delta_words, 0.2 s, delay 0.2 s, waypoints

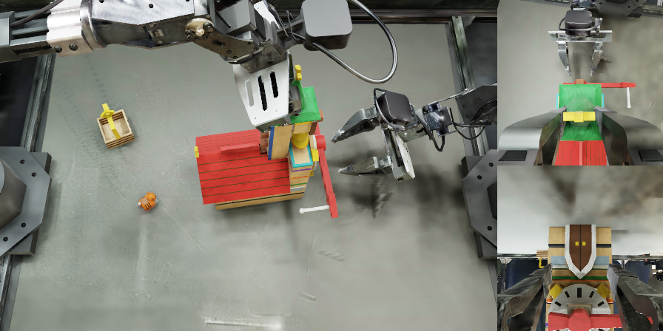R 162 770 341, -86 50 -12, 14 0 -99, 54. L 57 550 326, 50 86 8, 14 1 -99, 28. Camera 839, 0 92 38, 100 0 0

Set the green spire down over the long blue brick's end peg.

R up 1 tipaway 0 open 1 L down 10 away 2 cw 1 tipleft 1 close 28
